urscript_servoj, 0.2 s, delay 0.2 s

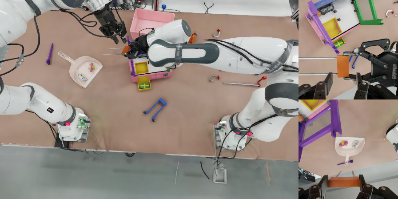R joints 81 7 -15 -116 54 167 129, 304 149 373, 14 75 -65, -95 28 12, 58. L joints -32 -19 -2 -122 -29 102 -11, 317 177 430, -26 -39 -88, -19 -88 44, 44. Camera -207 10 1090, 32 1 -95, 5 -100 1
servoj([1.4179, 0.1224, -0.2606, -2.0210, 0.9415, 2.9181, 2.2600]) # right
rq_move(79) # right
servoj([-0.5663, -0.3266, -0.0373, -2.1236, -0.5028, 1.7838, -0.1972]) # left
rq_move(122) # left

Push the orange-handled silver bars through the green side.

rq_move(202) # right
servoj([-0.5622, -0.3308, -0.0347, -2.1187, -0.4799, 1.7766, -0.1994]) # left
rq_move(120) # left
